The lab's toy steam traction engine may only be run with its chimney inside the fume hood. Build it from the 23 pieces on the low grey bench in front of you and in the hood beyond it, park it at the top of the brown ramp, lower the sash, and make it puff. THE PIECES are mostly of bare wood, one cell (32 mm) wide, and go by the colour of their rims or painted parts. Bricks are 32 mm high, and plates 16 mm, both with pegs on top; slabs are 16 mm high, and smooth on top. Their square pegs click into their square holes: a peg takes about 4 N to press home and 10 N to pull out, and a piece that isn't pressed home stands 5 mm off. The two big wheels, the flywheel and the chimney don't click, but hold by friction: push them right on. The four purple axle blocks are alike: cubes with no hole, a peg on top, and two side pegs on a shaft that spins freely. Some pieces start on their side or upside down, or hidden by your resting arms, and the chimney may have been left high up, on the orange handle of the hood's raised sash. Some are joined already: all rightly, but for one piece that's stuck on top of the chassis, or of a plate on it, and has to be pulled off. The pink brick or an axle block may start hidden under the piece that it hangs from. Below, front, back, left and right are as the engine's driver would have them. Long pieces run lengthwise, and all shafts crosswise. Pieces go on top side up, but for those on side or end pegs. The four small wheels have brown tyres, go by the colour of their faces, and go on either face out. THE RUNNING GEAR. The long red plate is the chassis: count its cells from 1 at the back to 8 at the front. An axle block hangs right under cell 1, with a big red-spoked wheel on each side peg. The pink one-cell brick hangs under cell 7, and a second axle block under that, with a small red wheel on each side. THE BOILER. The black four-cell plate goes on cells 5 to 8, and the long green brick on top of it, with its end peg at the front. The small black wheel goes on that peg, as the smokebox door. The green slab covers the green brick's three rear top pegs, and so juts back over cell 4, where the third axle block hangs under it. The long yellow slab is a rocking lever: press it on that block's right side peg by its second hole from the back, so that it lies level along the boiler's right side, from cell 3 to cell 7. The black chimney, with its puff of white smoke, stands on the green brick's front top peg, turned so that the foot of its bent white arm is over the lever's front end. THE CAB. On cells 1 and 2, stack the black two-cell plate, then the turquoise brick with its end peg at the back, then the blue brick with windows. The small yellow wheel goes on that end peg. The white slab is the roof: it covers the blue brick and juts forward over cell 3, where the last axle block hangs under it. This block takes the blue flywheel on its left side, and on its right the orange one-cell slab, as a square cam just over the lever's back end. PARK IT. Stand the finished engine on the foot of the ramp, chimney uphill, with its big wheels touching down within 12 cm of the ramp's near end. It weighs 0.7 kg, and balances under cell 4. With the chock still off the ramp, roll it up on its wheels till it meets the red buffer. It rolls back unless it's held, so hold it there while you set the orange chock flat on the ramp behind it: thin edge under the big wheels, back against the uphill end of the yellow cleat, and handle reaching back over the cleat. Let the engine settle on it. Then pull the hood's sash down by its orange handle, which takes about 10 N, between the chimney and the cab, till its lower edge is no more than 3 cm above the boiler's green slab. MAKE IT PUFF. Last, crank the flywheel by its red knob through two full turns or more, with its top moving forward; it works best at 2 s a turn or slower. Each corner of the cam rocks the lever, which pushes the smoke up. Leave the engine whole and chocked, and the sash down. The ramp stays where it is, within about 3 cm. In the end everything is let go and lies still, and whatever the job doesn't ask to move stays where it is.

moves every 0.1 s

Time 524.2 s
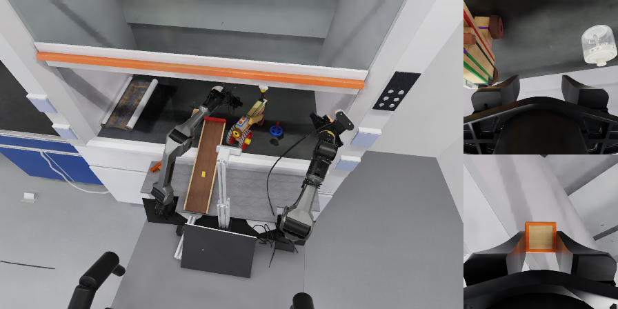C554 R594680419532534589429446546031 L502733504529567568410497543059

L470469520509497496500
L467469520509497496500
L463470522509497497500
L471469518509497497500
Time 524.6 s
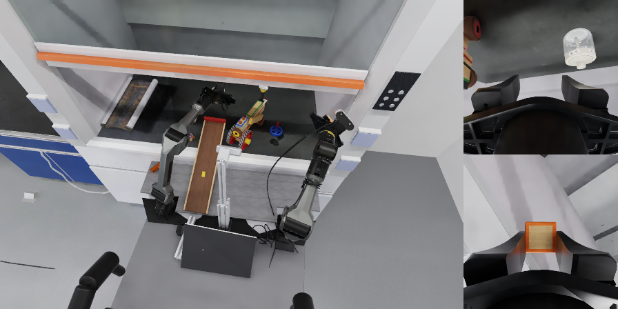C554 R594680419532534589429446546031 L492734509526568569408496539059

L470469518509497497500
L466470518509496497500
L462471519510496497500
L470470516510497497500
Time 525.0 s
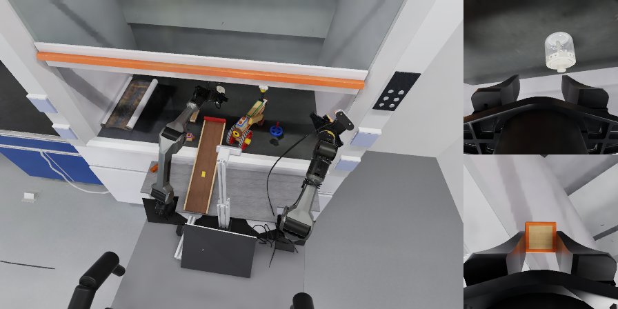C554 R594680419532534589429446546031 L481735514522568570406495535059

L469473515509497497500
L466476515508496497500
L462480515507496498500
L471476513508497498500
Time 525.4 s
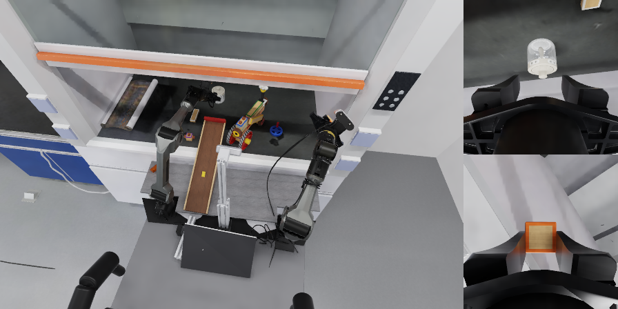C554 R594680419532534589429446546031 L471739517519570569405495531059

L472482510507496498500
L471488508505496497500
L469495507504495497500
L476488508505496497500
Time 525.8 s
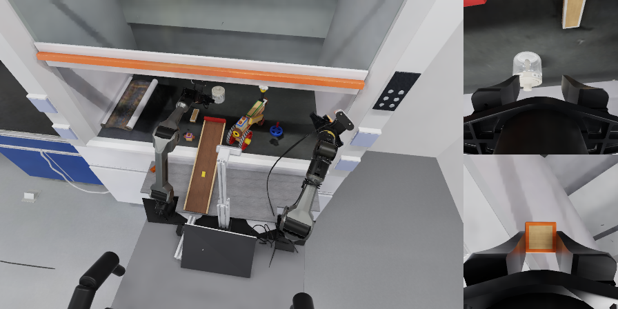C554 R594680419532534589429446546031 L462745517515573567404496527059

L477490506505496497500
L476494505504496497500
L473502503503495497500
L480494505504497498500
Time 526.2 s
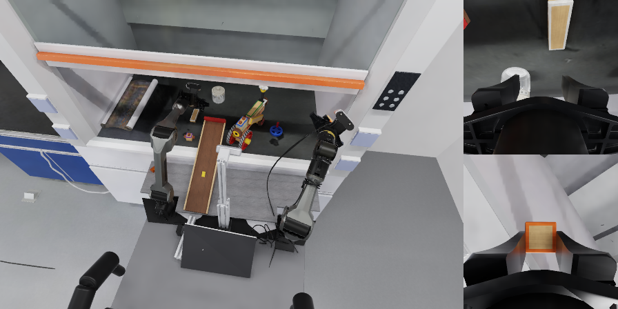C554 R594680419532534589429446546031 L455753515512577563402498522059

L480495504505496498500
L481498503505496497500
L481501503504496497500
L486500504505497497500
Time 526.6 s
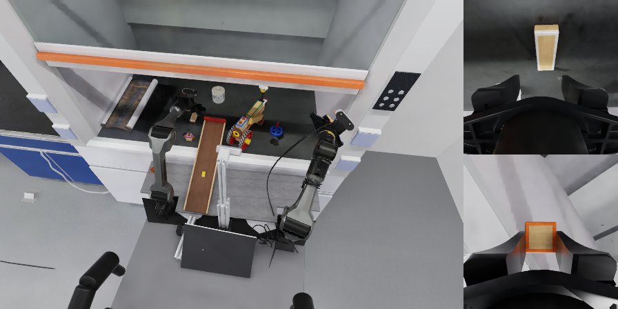C554 R594680419532534589429446546031 L449761513511579560402499518059

L490497506506498498500
L494495507507499498500
L496492508507499498500
L497490509507499498500
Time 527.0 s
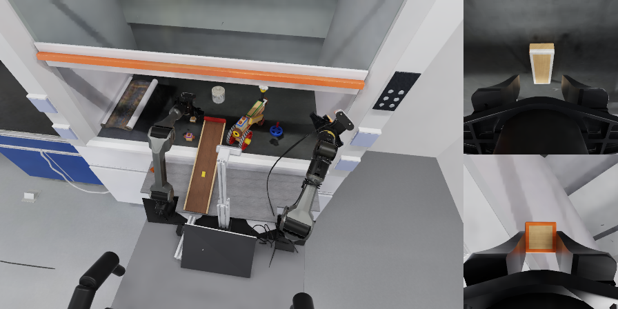C554 R594680419532534589429446546031 L448767511510580559402500518059

L498488509508499498500
L498488510507499499500
L498488510507499499500
L498488510507499499500
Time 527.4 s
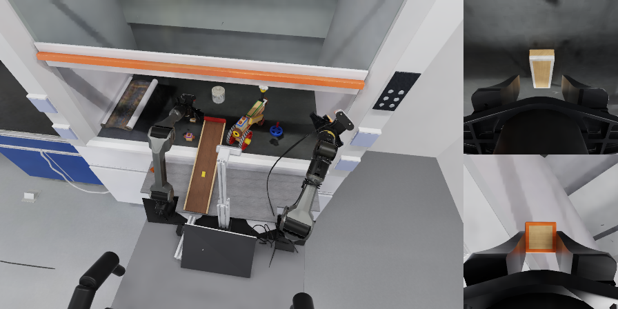C554 R594680419532534589429446546031 L447769511511579560402500517059

L498491510507499499500
L498489510507499499500
L497486511507499499500
L497484511506499499500
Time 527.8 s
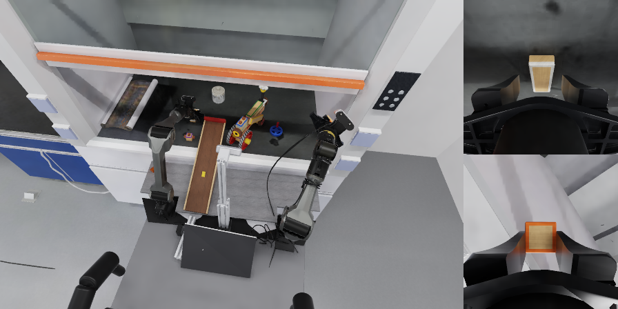C554 R594680419532534589429446546031 L447771511510579560401500517059

L498483511506499499500
L497483511506499499500
L497483511506499499500
L498484510506500499500
L499486508505500499500
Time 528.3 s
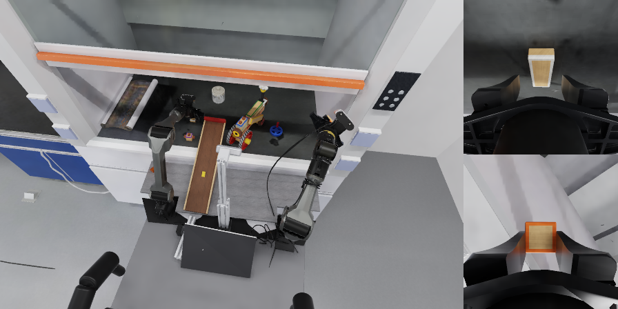C554 R594680419532534589429446546031 L447769512511577563401500517059

L499490505503500500500
L500494502
L500496501
L500498500
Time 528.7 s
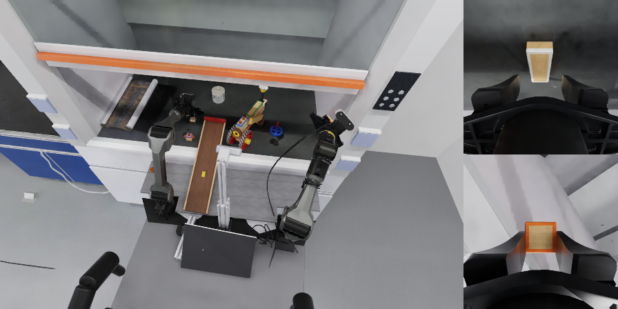C554 R594680419532534589429446546031 L447767514511576564401500517059

L500498500
L500498500
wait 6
L499506502
L498511503
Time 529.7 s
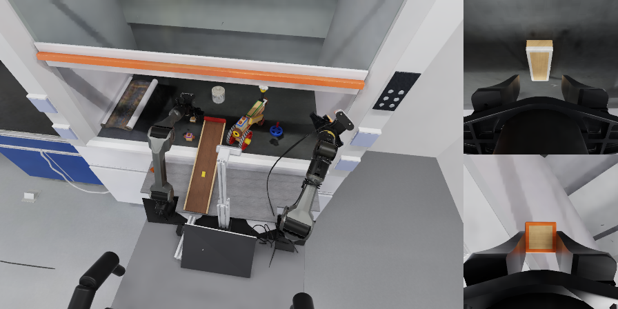C554 R594680419532534589429446546031 L447767514511576564401500517059

L498511504
L499516503
L501519501
L502519499
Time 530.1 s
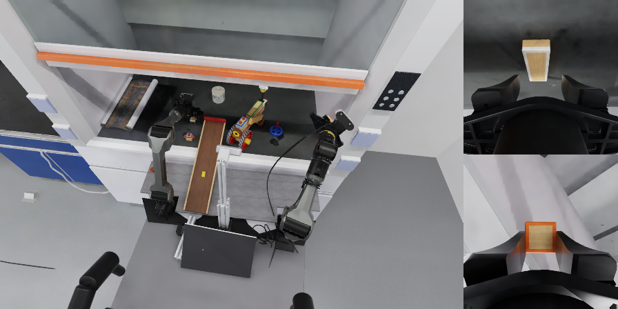C554 R594680419532534589429446546031 L447768515511575566401499517059

L503520498
L503520497
L502518497
L502517497
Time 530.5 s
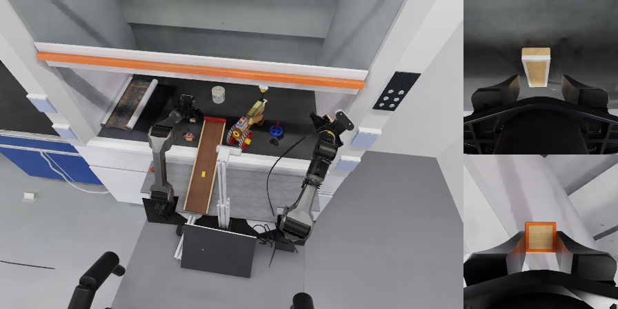C554 R594680419532534589429446546031 L446771515511575566401499517059

L502516498
L502515498498500500482
L503514498498500500482
L502513498498500500491
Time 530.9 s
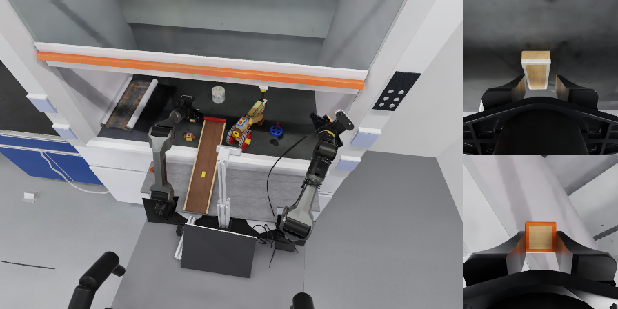C554 R594680419532534589429446546031 L446772515511575566401500516042

L502512497
L503512497498500500473
L503512497498500500473
L502510498498500500485
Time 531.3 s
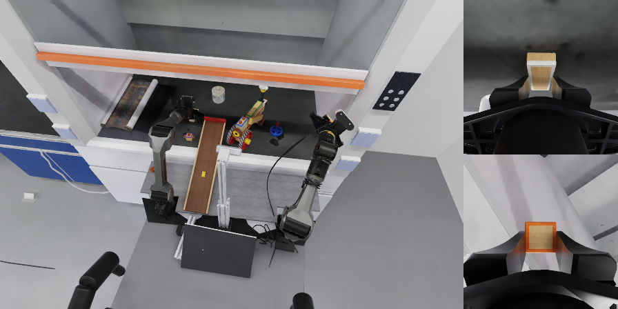C554 R594680419532534589429446546031 L447772515510574566401500516030

L502509497498501500485
L502509497498501500485
L502509498
L501508498
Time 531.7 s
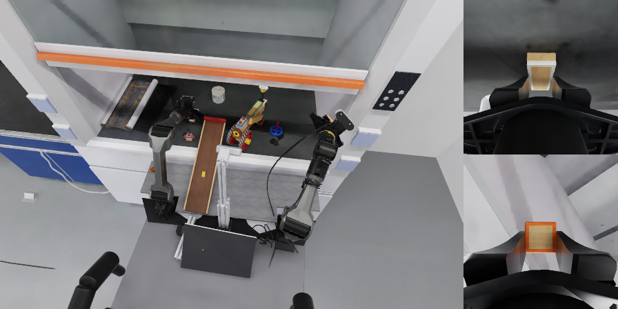C554 R594680419532534589429446546031 L447772515511574566401499517030

L501508497
L501508497
L501507498
L500507498
